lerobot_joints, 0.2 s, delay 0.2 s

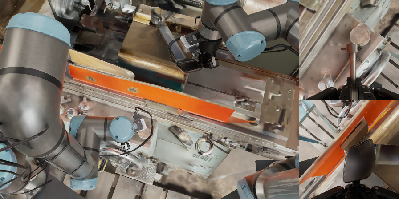R joints 112 -96 115 -108 -90 88, 344 -149 506, 0 0 -100, 91 41 0, 0. L joints 0 -62 147 -169 -75 158, 204 129 195, 26 10 -96, -89 -35 -28, 12. Camera -177 20 1315, 43 0 -90, 1 -100 1
{"right_j1.pos": 112.3, "right_j2.pos": -96.1, "right_j3.pos": 114.6, "right_j4.pos": -108.5, "right_j5.pos": -90.1, "right_j6.pos": 88.3, "right_grip.pos": 0, "left_j1.pos": 0.1, "left_j2.pos": -62.0, "left_j3.pos": 147.1, "left_j4.pos": -169.1, "left_j5.pos": -75.1, "left_j6.pos": 157.8, "left_grip.pos": 13}

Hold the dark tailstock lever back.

{"right_j1.pos": 112.3, "right_j2.pos": -96.1, "right_j3.pos": 114.6, "right_j4.pos": -108.5, "right_j5.pos": -90.1, "right_j6.pos": 88.3, "right_grip.pos": 0, "left_j1.pos": 4.0, "left_j2.pos": -56.1, "left_j3.pos": 148.6, "left_j4.pos": -181.7, "left_j5.pos": -72.6, "left_j6.pos": 176.1, "left_grip.pos": 0}
